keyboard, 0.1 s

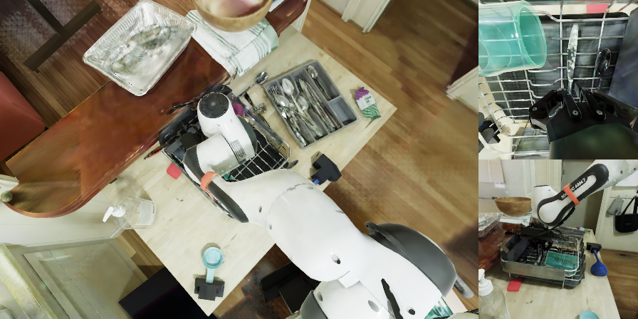R -68 838 273, -3 100 3, -68 -5 73, 22. Camera 915, 0 97 26, 100 0 0

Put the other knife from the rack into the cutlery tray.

> f3 x1
